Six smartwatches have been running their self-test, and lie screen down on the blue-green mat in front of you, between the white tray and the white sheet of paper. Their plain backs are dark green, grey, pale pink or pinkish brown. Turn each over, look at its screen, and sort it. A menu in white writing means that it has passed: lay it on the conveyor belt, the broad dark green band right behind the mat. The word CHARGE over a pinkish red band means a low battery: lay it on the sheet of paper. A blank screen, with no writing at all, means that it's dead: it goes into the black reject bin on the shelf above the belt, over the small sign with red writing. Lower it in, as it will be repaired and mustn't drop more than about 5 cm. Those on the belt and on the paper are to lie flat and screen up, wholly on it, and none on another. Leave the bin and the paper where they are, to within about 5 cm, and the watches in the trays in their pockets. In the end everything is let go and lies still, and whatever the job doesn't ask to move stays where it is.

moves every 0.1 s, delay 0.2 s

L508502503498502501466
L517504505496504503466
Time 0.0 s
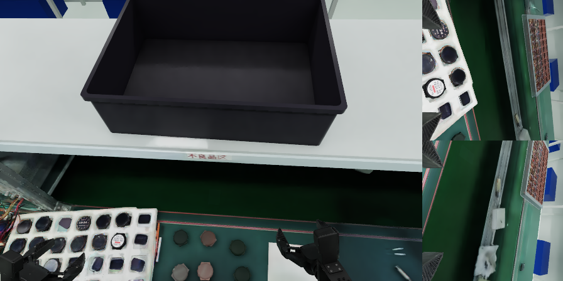C557 R551704307485558580598499519108e538693184 L387706294530559575593499463108e383670166

L537506511494509505471e457511532
L551510514491512507486e447525559
L562511511490514508500
L566510510491514507500
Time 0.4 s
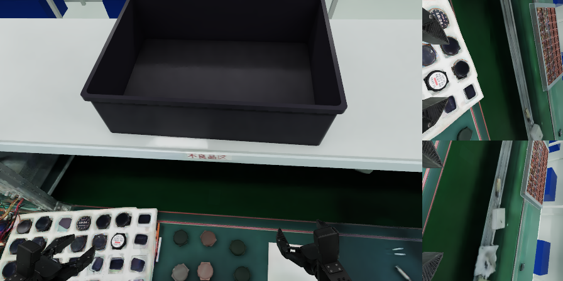C557 R551704307485558580598499519108e538693184 L396711296531567567590501457076e373673175

L568510503492513506500
L563513498492511507500e474506597
L565520484491509507500e477498588
L575523473490510508500e485497588
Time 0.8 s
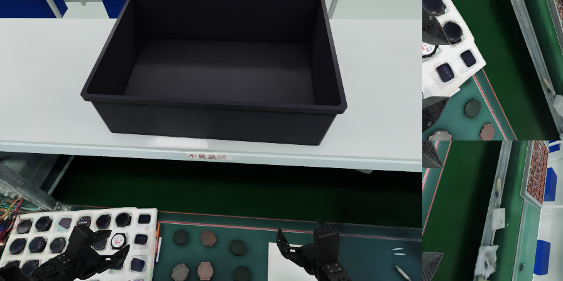C557 R551704307485558580598499519108e538693184 L419716298535576554582502443075e362685205

L578528460489509509500e498502578
L577535450488508509500e514510565
L568547448488509510500e526516549
L560552451489511509500e534519533
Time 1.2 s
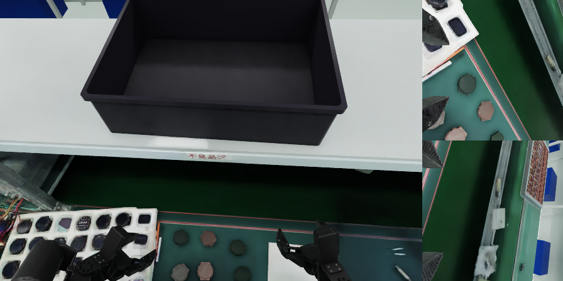C557 R551704307485558580598499519108e538693184 L440721294536580547578502438075e361687223

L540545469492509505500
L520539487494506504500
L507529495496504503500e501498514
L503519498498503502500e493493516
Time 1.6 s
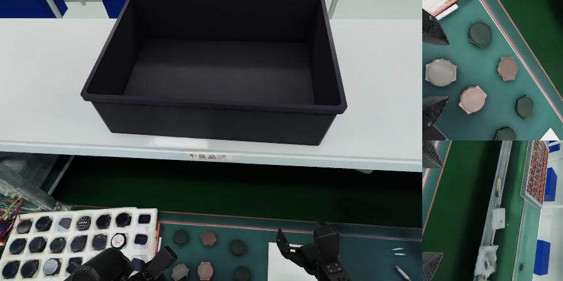C557 R551704307485558580598499519108e538693184 L460740278532589533570501429075e370692235

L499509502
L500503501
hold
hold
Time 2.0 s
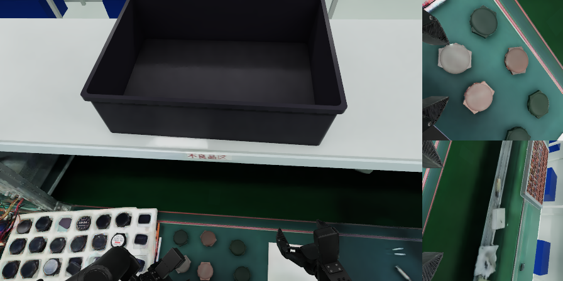C557 R551704307485558580598499519108e538693184 L461747277531591529568500426075e370692238

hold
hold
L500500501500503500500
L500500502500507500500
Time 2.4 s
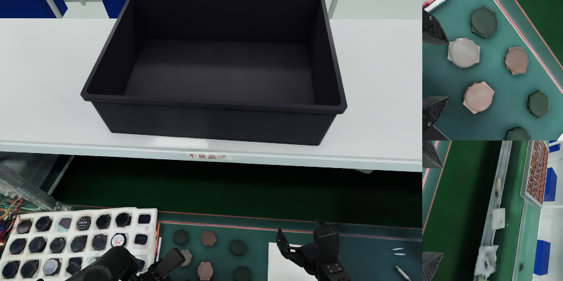C557 R551704307485558580598499519108e538693184 L461747278531591529568500426075e370691239

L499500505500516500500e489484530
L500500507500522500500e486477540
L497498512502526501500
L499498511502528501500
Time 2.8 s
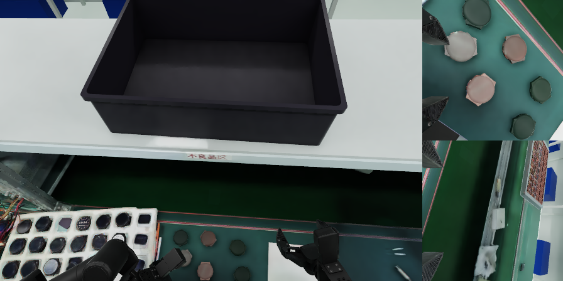C557 R551704307485558580598499519108e538693184 L462747277536591521554498416075e368688246

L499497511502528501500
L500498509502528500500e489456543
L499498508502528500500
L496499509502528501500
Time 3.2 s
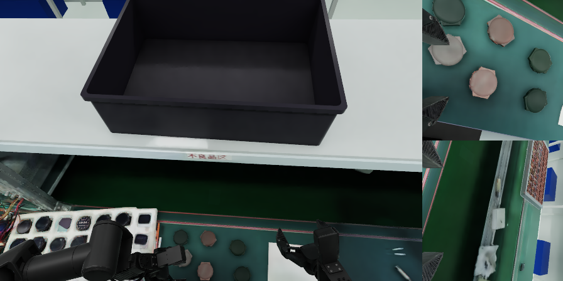C557 R551704307485558580598499519108e538693184 L463747281543590506518498402075e363675262

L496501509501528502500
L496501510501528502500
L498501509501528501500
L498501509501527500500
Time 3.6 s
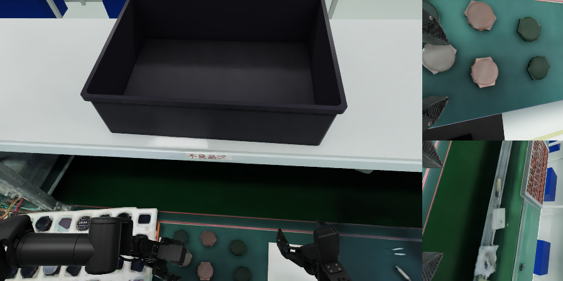C557 R551704307485558580598499519108e538693184 L463746283542590489476499403075e362660275

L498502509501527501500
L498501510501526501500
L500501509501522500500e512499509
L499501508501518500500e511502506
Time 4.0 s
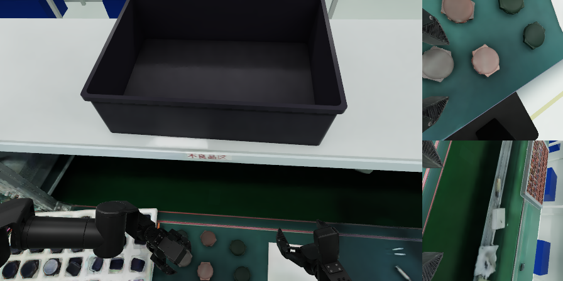C557 R551704307485558580598499519108e538693184 L462746285534590473439499421075e366652282

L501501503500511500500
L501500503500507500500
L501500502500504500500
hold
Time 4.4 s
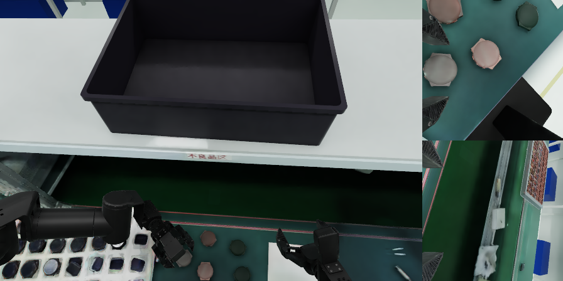C557 R551704307485558580598499519108e538693184 L462746288527590467423500436075e370652285

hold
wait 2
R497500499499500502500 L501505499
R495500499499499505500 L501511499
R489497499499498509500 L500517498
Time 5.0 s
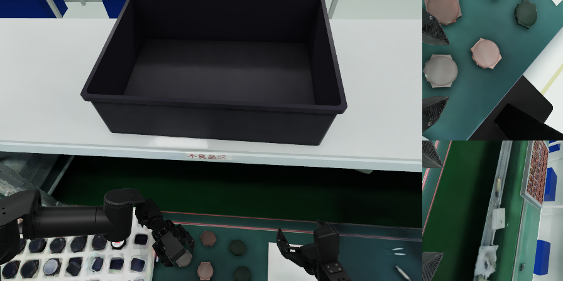C557 R551705307485558580598499519108e538693184 L462747288526590466421500438075e371652286

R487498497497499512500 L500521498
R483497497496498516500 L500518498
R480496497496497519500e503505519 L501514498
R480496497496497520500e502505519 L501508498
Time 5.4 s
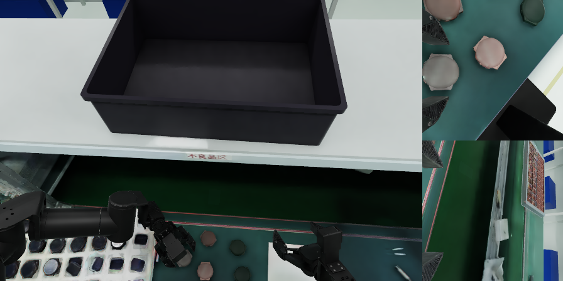C557 R546705305474558577596515522108e538695188 L462753288526591467421500438075e373654286

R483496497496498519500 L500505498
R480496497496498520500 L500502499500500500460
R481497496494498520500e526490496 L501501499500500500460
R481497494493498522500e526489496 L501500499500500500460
